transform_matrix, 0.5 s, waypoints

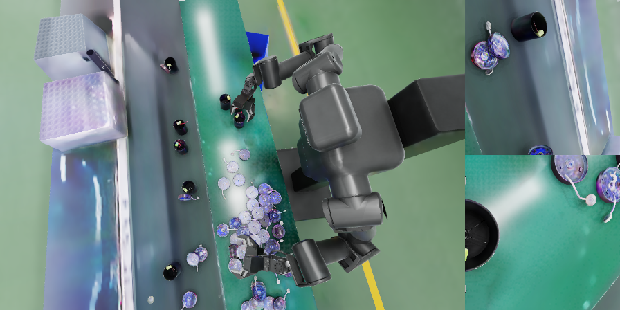R 240 -291 59, 29 41 -87, 82 -57 0, 85. L 358 331 172, 80 -21 -57, -26 -96 -2, 107. Camera 339 204 1071, -3 -28 -96, -99 12 0
right matrix: 0.496 0.819 0.289 0.240 0.709 -0.574 0.409 -0.291 0.501 0.002 -0.866 0.059; gripper: 0.085
left matrix: 0.544 -0.264 0.796 0.358 -0.163 -0.964 -0.208 0.331 0.823 -0.016 -0.568 0.172; gripper: 0.107

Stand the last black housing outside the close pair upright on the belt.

right matrix: 0.498 0.819 0.285 0.244 0.711 -0.574 0.407 -0.286 0.497 0.000 -0.868 0.050; gripper: 0.048
